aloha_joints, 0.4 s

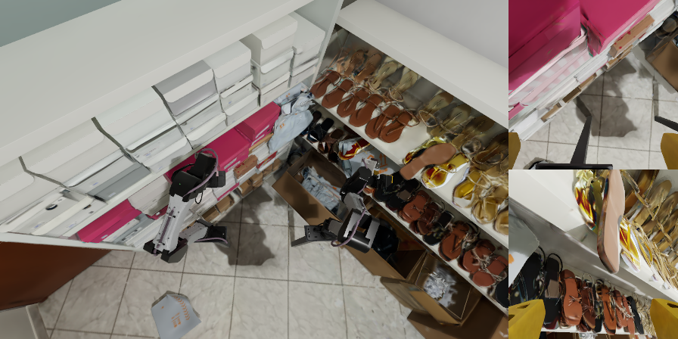R joints -25 71 24 37 49 -42, 244 -563 372, 28 -95 -11, -62 -27 74, 70. L joints -25 65 92 -91 -12 -22, 200 253 480, 48 2 -88, 0 -100 -2, 94. Camera -121 64 1276, 41 0 -91, -1 -100 0
[-0.445, 1.142, 1.603, -1.587, -0.214, -0.389, 1.00, -0.438, 1.241, 0.427, 0.647, 0.847, -0.726, 0.75]

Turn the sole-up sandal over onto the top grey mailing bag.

[-0.445, 1.142, 1.603, -1.587, -0.214, -0.389, 1.00, -0.545, 1.366, 0.428, 0.869, 0.748, -1.026, 0.74]
